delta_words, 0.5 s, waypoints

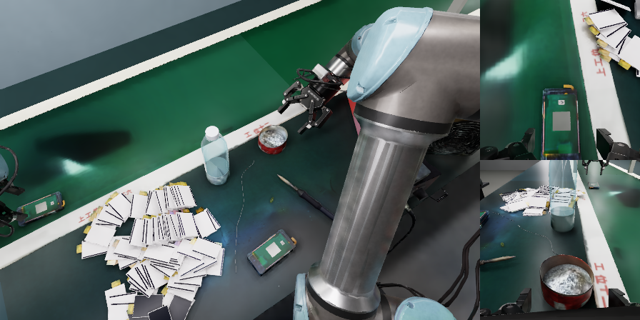R 137 710 555, -67 58 -46, -56 0 83, 87. L -547 705 300, 30 94 14, 43 -1 -90, 71. Camera 768, -1 86 52, 100 1 0

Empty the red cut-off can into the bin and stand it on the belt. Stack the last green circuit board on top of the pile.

R left 3 down 4 near 2 tipaway 0 open 1 L left 2 down 4 away 1 tipaway 0 open 1
